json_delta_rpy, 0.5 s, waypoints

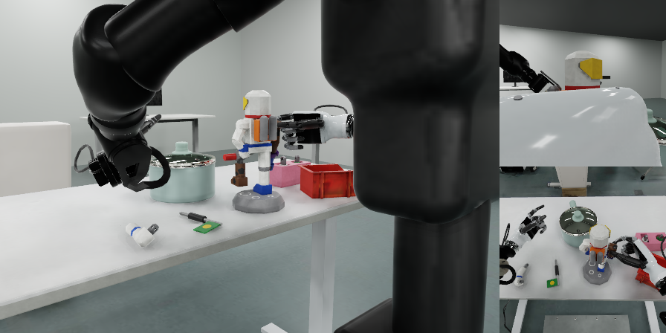R 378 -69 189, 22 91 34, 97 -24 0, 25, tips -67 133 179, -67 174 195, -65 125 142, -84 131 131, -103 137 119. L 544 173 190, 41 -70 59, 91 24 -34, 93, tips 35 87 192, 34 208 202, 45 124 155, 66 127 146, 87 134 139. Camera -271 556 254, 75 -64 -18, -65 -76 0

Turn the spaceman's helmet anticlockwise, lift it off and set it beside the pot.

{"right": {"position": {"x": -0.4, "y": 0.9, "z": 0.2}, "rotation": {"roll": 0.0, "pitch": 0.0, "yaw": -0.2}, "grip": 0.00, "thumb": {"thumb_x": -0.1, "thumb_y": -0.8, "thumb_z": 0.4}}, "left": {"position": {"x": -42.2, "y": -58.0, "z": 26.0}, "rotation": {"roll": 28.2, "pitch": -10.0, "yaw": -24.8}, "grip": 0.92, "thumb": {"thumb_x": 0.2, "thumb_y": 1.1, "thumb_z": 0.3}, "index": {"index_x": 1.0, "index_y": -2.7, "index_z": 1.6}}}
